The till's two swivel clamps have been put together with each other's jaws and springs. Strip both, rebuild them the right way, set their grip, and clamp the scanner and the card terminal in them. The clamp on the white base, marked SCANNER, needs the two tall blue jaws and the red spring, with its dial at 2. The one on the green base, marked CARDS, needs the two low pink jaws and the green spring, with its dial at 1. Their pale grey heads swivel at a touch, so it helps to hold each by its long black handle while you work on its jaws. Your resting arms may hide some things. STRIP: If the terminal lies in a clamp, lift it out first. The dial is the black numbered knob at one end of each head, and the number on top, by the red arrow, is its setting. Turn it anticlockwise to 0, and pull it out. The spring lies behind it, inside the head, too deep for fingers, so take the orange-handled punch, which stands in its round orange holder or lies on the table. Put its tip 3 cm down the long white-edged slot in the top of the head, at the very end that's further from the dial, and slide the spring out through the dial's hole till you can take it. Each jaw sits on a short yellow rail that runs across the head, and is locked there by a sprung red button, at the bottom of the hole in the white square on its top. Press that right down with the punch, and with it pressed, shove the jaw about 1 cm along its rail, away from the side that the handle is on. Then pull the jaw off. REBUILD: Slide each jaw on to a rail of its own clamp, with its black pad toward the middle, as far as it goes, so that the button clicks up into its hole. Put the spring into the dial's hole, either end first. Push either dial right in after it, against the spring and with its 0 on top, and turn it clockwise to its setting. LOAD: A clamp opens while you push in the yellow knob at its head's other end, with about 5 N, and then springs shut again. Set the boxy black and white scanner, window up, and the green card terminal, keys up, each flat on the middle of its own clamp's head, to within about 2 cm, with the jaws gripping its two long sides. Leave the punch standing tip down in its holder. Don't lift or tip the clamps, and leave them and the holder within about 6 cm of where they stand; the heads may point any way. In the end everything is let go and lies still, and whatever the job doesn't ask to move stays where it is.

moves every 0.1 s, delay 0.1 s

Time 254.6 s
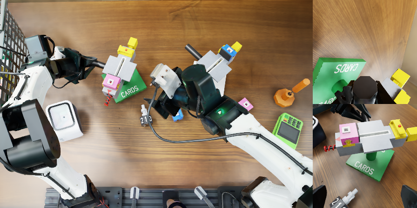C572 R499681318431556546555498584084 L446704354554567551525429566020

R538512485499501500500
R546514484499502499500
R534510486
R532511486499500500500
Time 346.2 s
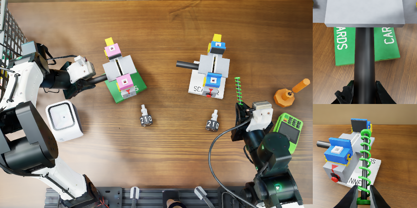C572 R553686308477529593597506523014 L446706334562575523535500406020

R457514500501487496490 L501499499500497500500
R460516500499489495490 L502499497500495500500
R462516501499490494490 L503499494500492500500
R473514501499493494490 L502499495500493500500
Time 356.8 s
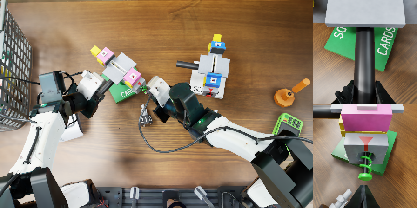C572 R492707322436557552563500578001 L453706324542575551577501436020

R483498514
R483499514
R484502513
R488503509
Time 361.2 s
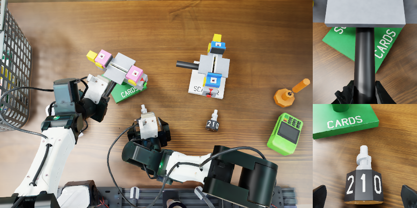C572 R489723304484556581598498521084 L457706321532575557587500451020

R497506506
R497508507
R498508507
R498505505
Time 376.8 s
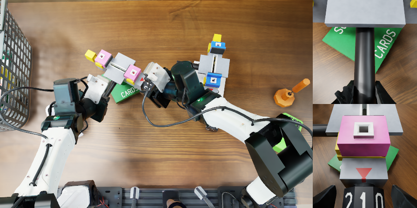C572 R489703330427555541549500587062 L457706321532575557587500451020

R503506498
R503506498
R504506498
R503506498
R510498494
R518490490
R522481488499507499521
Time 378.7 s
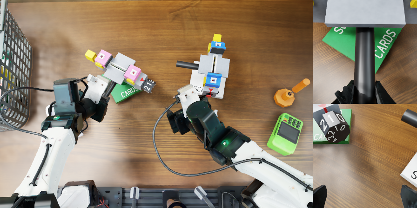C572 R519702311466564569591503542083 L457706321532575557587500451020

R539509483499524500500
R537510484499522500500
R537509485500523500500
R538511483500525500500
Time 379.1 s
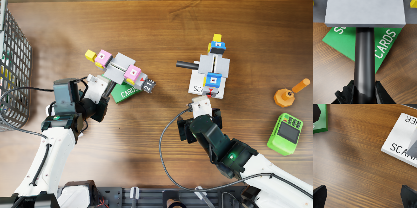C572 R527705305479567572597502526083 L457706321532575557587500451020

R533509486501522500500
R532509488502524500500 L504500498500496500500
R534511487501527500500 L507500497500492500500
R533513487501530500500 L512500495500484500500
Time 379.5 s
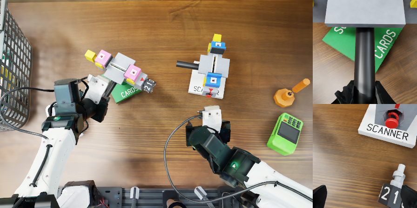C572 R536710299496570571600500506083 L458706321530575559589500454020

R529512491502531500500 L515500494499480500500
R520508496503528501500 L517500494499477500500
R512500501505524503500 L518500495500476500500
R502491506507516505500 L518500497500475500500
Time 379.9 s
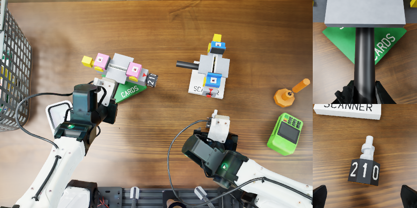C572 R545717294518573566598494480083 L464706319515576563597501476020

R499488507508510504500 L518500498500475500500
R498489506507505502500 L518500500500475500500
R498490506505503501500 L518499502500475500500
R498490506504502500500 L519499503500475500500
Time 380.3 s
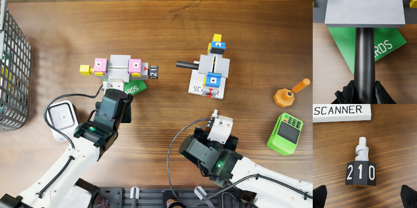C572 R545716295520572567596499473083 L470706319498575566600501503020

R499491505504501500500 L518499505500475500500
R499492505504501500500 L518498506500475500500
R500495502 L518498507500475500500
R500497501 L518498509500475499500
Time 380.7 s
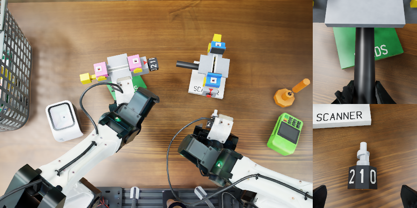C572 R544715296521569569596500472083 L477706320480576562596501529020

R499498501 L517498510501477499500
L513498509502483499500
L510498508502485499500
L508499507501487500500
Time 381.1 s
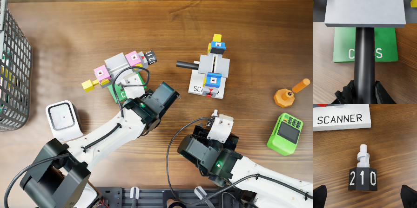C572 R544714296521569569596500471083 L482706322467576556587501550020

L508498508501487500500
L508498508501488500500
L506498506501492500500
L506498506501492500500
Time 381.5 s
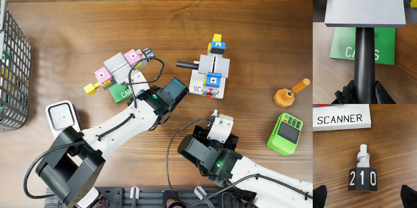C572 R544714296521569569596500471083 L484706324462576553581501558020

L506498506501491500500
L506498506501491500500
L504498505501494500500
L502499503501497500500
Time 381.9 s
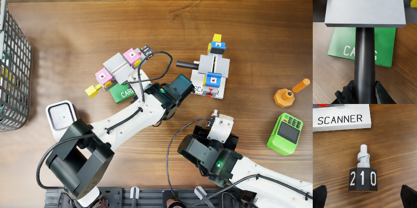C572 R544714296521569570596500471083 L485706325458576550577500564020

L501499502
L500499502
L500499502
L501499502
L500499502
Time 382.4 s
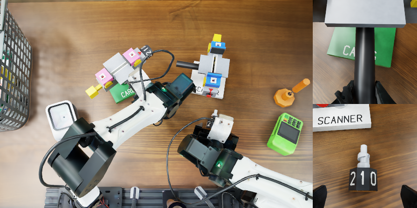C572 R544714296521569570596500471083 L485706325458576549576500565020

L500499502
hold
L500499501500500501537
L499499500500500501537
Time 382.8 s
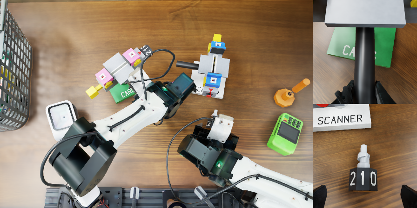C572 R544714296521569570596500471083 L485706325457576549575500566035

L500498501500501501520
L500497501
L501497501
L501498500
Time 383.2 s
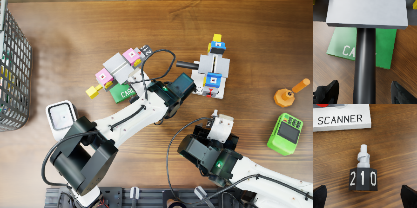C572 R544714296521569570596500471083 L485706326457576549574499567056

hold
hold
L504490495
L508481490
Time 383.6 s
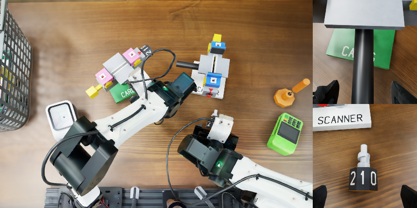C572 R544714296521569569596500471083 L485705325456576548575502566056

L514472489501506498506
L516467490503510497506
L512469495503516496500
L510474500502522497500
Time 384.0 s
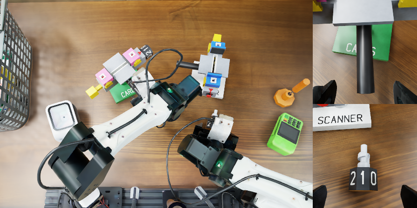C572 R544714296521569569596500471083 L489698322460575552581502559061

L507484502500526499500
L502496498497528503500
L504503498495530505500
L503504500494530505500
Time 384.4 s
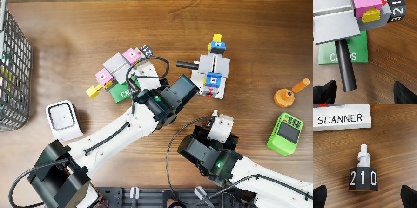C572 R544714296521569569596500471083 L493691325479573565594497533061

L504505502494530504500
L506505503495531503500
L509506503495532503500
L511507503495532503500
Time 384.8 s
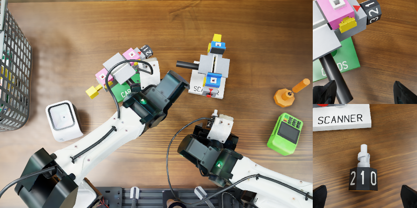C572 R544714296521569569596500471083 L495691329494573568599499510061

L513507504495532502500
L515507505496533501500
L517507505496533501500
L518508505496533501500
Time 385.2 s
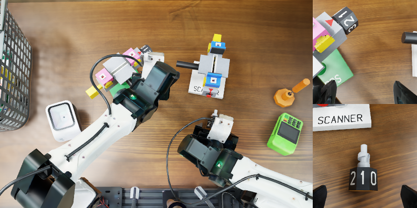C572 R544714296521569569596500471083 L498691333510574567598502482061

L520509506496533500500
L522509509497534499500
L525505511498534498500
L526500513499534497500
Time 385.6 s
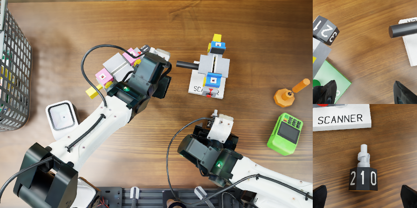C572 R544714296521569569596500471083 L501694337527577558588505452061

L527498513500534496500
L526498512500534496500
L524500509499534496500
L524500509499534496500
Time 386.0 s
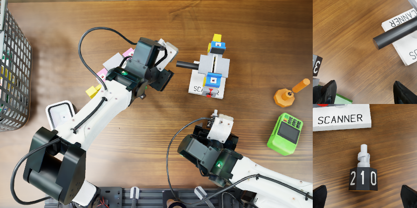C572 R544714296521569569596500471083 L506695343542578546570505429061

L523499508500534495500
L523498508500534494500
L521497507500533494500
L520497507501533493500
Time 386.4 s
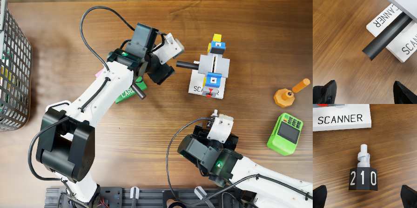C572 R544714296521569569596500471083 L510697346552580530546503411061

L517496504502524493500
L516496503502524493500
L514495501500523494500
L513495504501521493500
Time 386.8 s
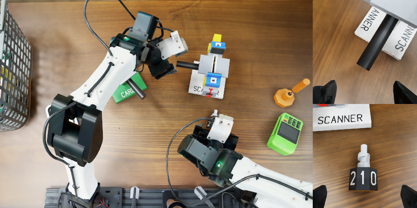C572 R544714296521569569596500471083 L512697348557580518528502404061

L511497504501522493500
L511498503500525493500
L511497503501520492500
L510498503502521491500
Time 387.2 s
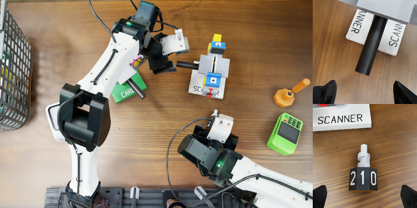C572 R544714296521569569596500471083 L514698349559580506508501400061

L509497501501523492500
L509497502501522492500
L509498503502520491500
L507497502502513492500
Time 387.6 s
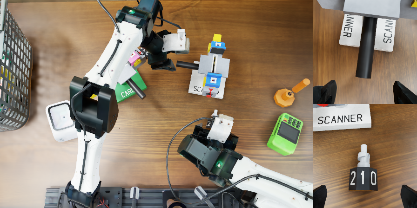C572 R544714296521569569596500471083 L514698349559580492488499401061

L507496502502508491500
L506496500500504492500
L505496499498502493500
L505497500497500493500
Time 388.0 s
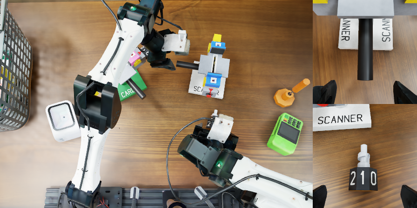C572 R544714296521569569596500471083 L515698350560580491481504402061

L505498499497500493500
L504499499497500494500
L503500498497500496500
L503501498498500497500
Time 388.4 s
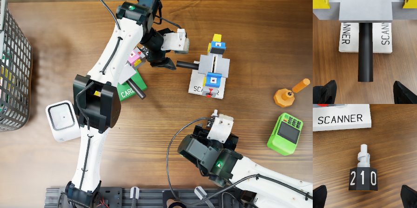C572 R544714296521569569596500471083 L515697350563577490481502402061

L502501499
hold
hold
hold
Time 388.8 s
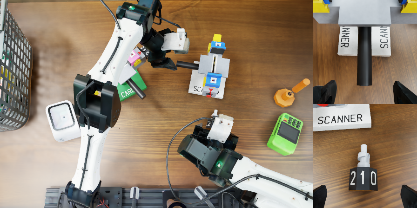C572 R544714296521569569596500472083 L516697350565575489481502402061

L499501499
hold
hold
hold
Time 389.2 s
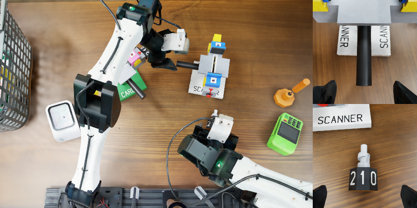C572 R544714296521569569596500471083 L516698349564576488481501402061

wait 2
R501507503 L504505500
R501514506 L508512500
R504521506 L511515497
R510527503496500495500 L513513495
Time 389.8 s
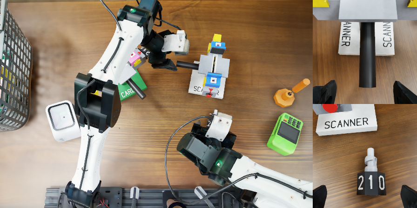C572 R542715299518568571596505471083 L517702351565575490482503402062

R510522500496499495500 L511507495
R508519500497499496500 L513506494
R507517500497499497500 L513507494
R508517500497500496500 L513508493
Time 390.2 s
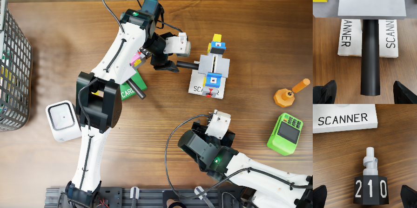C572 R543719301519568571596503471083 L519704351565575490482503402062

R507515498497500496500 L511506493
R507515498497499497500 L509503495
R507515499498500498500 L507501496
R508516499498500497500 L506501496
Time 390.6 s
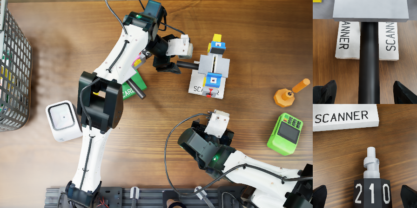C572 R543722302519568571596503471083 L520705350565575490482502402062

R508515498497500497500 L506501496
R508512497497500497500 L506501496
R507510496497499497500 L505501497
R506509496498499498500 L503501498
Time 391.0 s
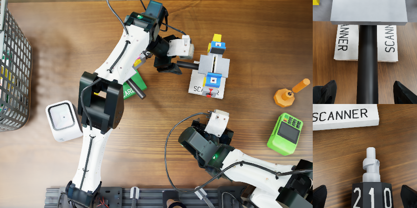C572 R544723303520568571596502472083 L521705349565575489481502402062

R506509496
R507509495498500498500
R506507496
R503503498
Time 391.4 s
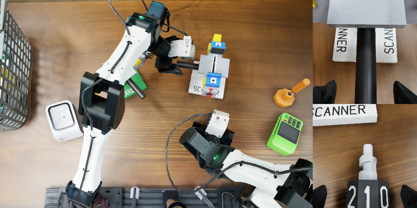C572 R545725302521569569596500472083 L521706349564576489481502402062

hold
hold
hold
R500500500500500500460 L500500500500499500460
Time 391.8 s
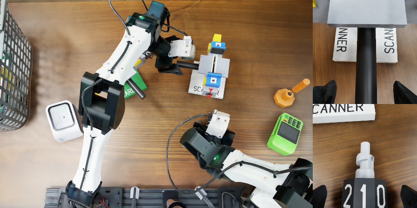C572 R545725301521569569596500472083 L521706349564576489481502402062

R500500500500500500460 L500500500500499500460
R500500500500500500463 L499499499499499500473
R500500500500500500481 L500497500500500499492
R500500500500500500486 L500496500500500499494
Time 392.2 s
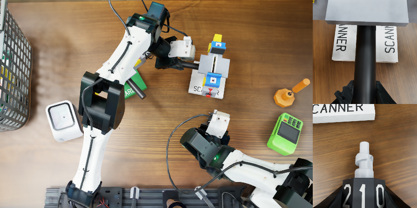C572 R545725301521569569596500472040 L521707349564576489482501402020

R500500500500500500486 L500496500500500499494
R500500500500500500486 L500496501500500499494
L500497500500500499504
L500496501
L500497501
L500497501
R500490500 L500497501
R500480500 L501497501
R498470502 L501497497501497499500
R491464508503500504490 L501497495501494499500
